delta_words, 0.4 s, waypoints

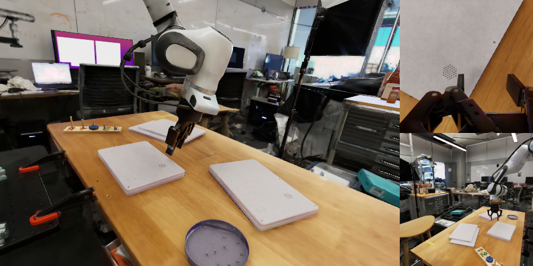R -56 270 588, -30 95 11, 37 1 93, 52. Camera 333, 3 34 94, 100 -8 0

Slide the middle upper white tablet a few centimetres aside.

R right 35 down 15 near 56 tipnear 4 ccw 15 tipright 18 open 1
